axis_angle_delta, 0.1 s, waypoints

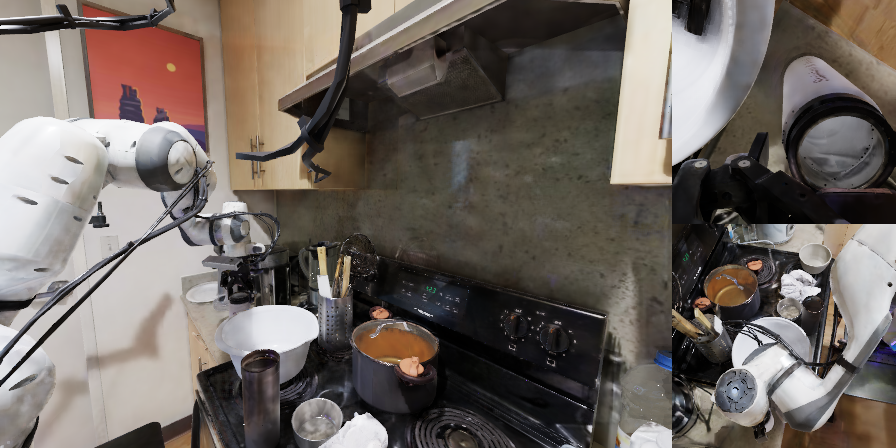R 478 448 133, 0 0 -100, -47 88 0, 85. Camera 145 -452 518, 64 75 -12, 76 -65 0

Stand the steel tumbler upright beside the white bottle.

position: -0.2 0.0 0.1; rotation: -0.67 0.22 0.70 0.3
